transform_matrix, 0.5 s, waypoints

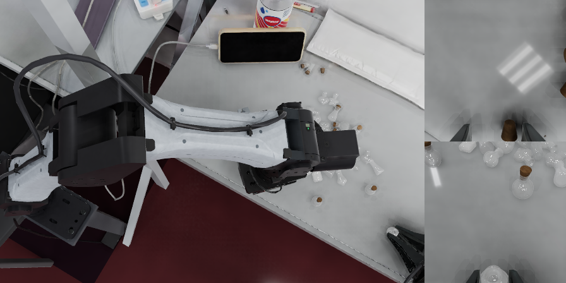R 251 -285 17, 31 84 -44, 94 -35 -1, 16. L 232 -31 17, -2 5 -100, 71 -70 -5, 29. Camera 58 -22 795, 23 13 -96, 49 -87 0
right matrix: 0.160 0.937 0.311 0.251 0.405 -0.349 0.845 -0.285 0.900 -0.009 -0.435 0.017; gripper: 0.016
left matrix: 0.703 0.711 -0.022 0.232 0.711 -0.702 0.045 -0.031 0.017 -0.047 -0.999 0.017; gripper: 0.029

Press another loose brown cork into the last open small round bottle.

right matrix: 0.159 0.937 0.310 0.251 0.405 -0.349 0.845 -0.285 0.900 -0.009 -0.435 0.017; gripper: 0.011
left matrix: 0.888 0.460 0.002 0.238 0.459 -0.888 0.022 -0.038 0.012 -0.019 -1.000 0.050; gripper: 0.030
